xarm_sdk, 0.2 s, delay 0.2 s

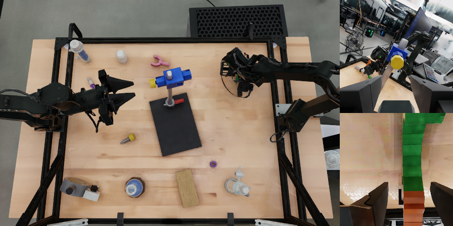R 232 -289 31, 49 -6 -87, 10 100 -1, 43. L 50 113 305, 25 -97 0, -86 -22 46, 40. Camera -160 -3 949, 21 1 -98, 0 -100 -1
right.set_servo_cartesian([232.1, -289.2, 31.2, -179.1, 29.8, 175.0])
right.set_gripper_position(459)
left.set_servo_cartesian([49.5, 112.5, 305.0, 89.4, -62.7, 14.8])
left.set_gripper_position(431)

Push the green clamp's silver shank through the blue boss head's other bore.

right.set_servo_cartesian([234.5, -288.4, 23.0, -178.9, 29.5, 175.3])
right.set_gripper_position(444)
left.set_servo_cartesian([49.6, 112.5, 305.0, 89.4, -62.7, 14.8])
left.set_gripper_position(440)
